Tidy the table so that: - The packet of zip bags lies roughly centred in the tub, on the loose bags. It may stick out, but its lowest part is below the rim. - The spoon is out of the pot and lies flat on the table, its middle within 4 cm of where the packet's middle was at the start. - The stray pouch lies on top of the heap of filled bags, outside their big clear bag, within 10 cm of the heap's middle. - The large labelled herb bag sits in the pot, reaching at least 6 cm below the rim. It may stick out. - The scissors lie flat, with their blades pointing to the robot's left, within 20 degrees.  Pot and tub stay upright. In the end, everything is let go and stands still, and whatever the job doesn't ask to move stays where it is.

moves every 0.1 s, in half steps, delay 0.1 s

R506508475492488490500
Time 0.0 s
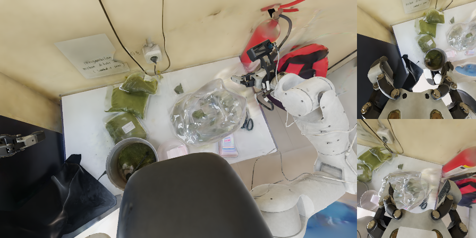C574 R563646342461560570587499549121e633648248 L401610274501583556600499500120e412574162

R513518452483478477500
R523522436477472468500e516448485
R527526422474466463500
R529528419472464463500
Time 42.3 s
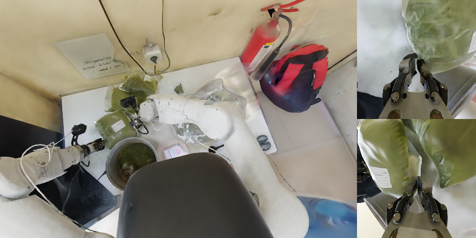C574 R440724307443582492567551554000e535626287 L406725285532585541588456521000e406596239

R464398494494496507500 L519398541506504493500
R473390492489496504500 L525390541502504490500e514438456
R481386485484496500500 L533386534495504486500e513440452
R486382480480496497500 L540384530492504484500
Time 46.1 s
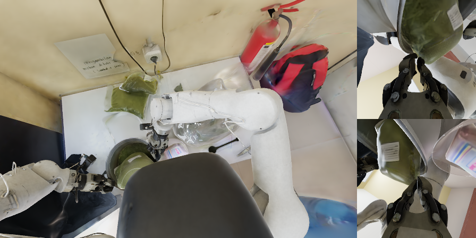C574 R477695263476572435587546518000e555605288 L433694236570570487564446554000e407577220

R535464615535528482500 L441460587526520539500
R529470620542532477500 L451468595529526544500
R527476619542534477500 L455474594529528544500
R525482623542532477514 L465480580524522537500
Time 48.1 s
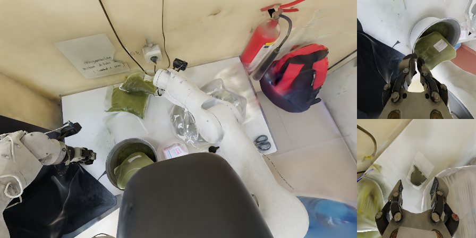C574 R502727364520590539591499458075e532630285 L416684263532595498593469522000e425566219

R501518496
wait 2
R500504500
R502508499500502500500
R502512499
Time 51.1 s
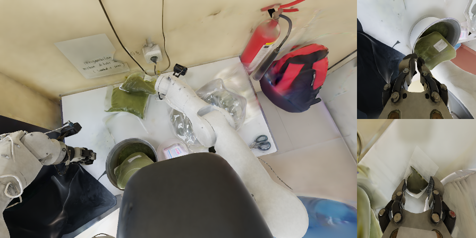C574 R503736364520590540590499457057e531640284 L416684263532595498593469522000e425566219

R500500498500500500460
hold
hold
hold
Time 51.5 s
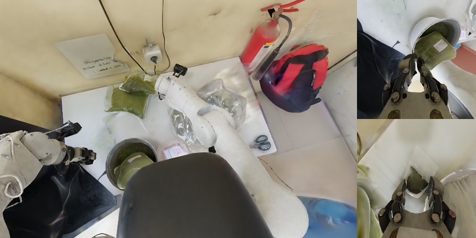C574 R503736364520590540590499457057e531640284 L416684263532595498593469522000e425566219

hold
R500486500
R500470500
R501436504
R501410506
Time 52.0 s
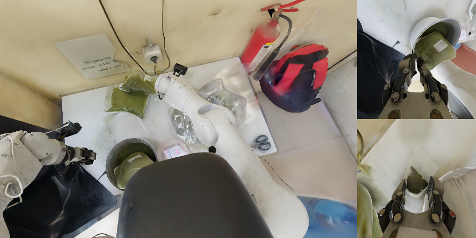C574 R503733363520590539590498457057e531635284 L416684263532595498593469522000e425566219

R498384508
R499374504
R507372496
R515372487
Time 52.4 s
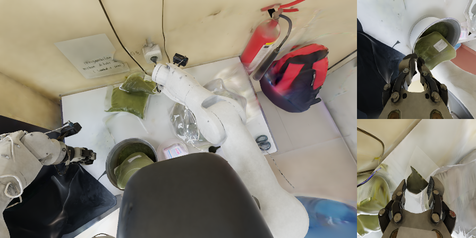C574 R503708363520590539590499457057e533613282 L416684263532595498593469522000e425566219

R537398457
R555422433
R572452412
R575468407
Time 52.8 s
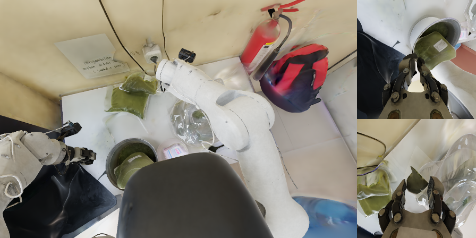C574 R513693351519590540590500457057e540592275 L416684263532595498593469522000e425566219

R579478401500500500490
R578480403
R578486405
R575492407500500500490
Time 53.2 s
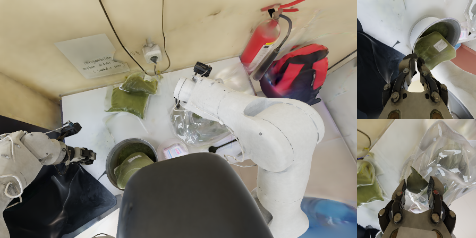C574 R526690334519590540590500457057e548578266 L416684263532595498593469522000e425566219

R550524438
R528554468
R514556485
R510544492
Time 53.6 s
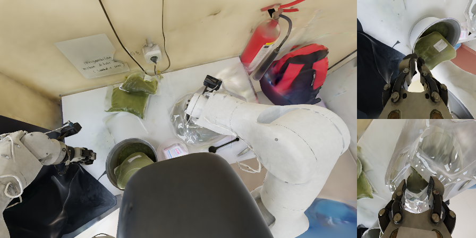C574 R534696323518590540590501457057e552574262 L416684263532595498593469522000e425566219

R504532501
R502528500
R502516500
R501506502
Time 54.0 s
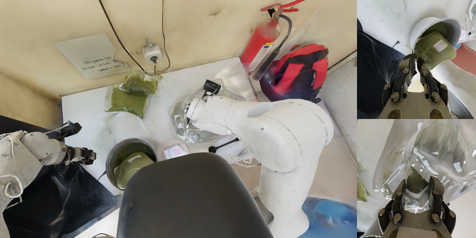C574 R535703322518590539590500457057e550577266 L416684263532595498593469522000e425566219

R501500504502498500528
R501498502502498500528
R504498501500500500523
R503498503500500500506
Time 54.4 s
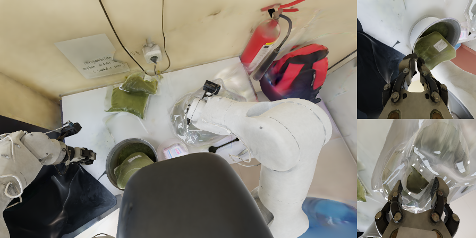C574 R535703322518590540591501458080e550578267 L416684263532595498593469522000e425566219

hold
hold
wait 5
R500472500
R500444500
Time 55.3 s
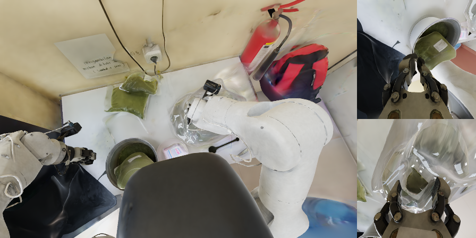C574 R535702322518590539591500458083e551577265 L416684263532595498593469522000e425566219

R516414510
R533396516
R565402530
R586416537
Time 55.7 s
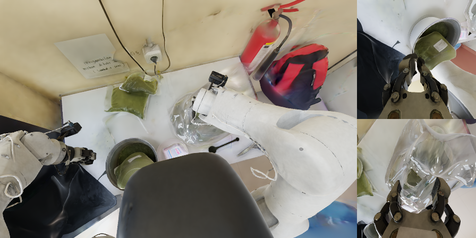C574 R540685325518590539591500459083e559569257 L416684263532595498593469522000e425566219

R598426537
R596426539
R582436536
R567448530
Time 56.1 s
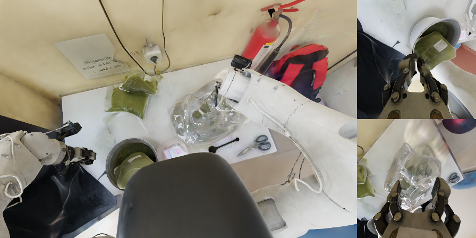C574 R561669333518590539591500459083e574566250 L416684263532595498593469522000e425566219

R536472515
R511490507
hold
hold
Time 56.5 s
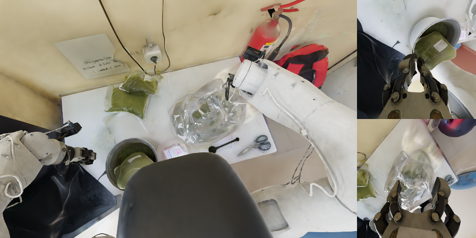C574 R565665335518590540591501458083e577565248 L416684263532595498593469522000e425566219

hold
hold
hold
hold
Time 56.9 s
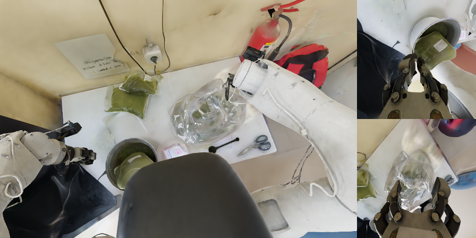C574 R565666335518590540591501458083e577565248 L416684263532595498593469522000e425566219

hold
hold
hold
hold
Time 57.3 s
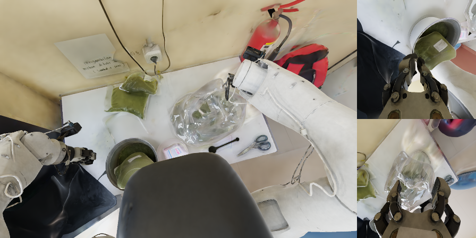C574 R565666335518590540591501458083e577565248 L416684263532595498593469522000e425566219

hold
hold
hold
hold
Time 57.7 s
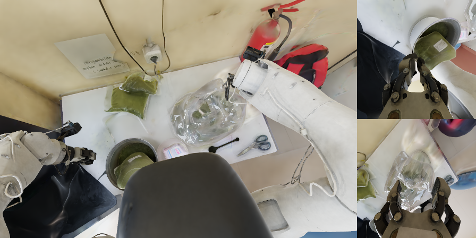C574 R565666335518590540591501458083e577565248 L416684263532595498593469522000e425566219

done
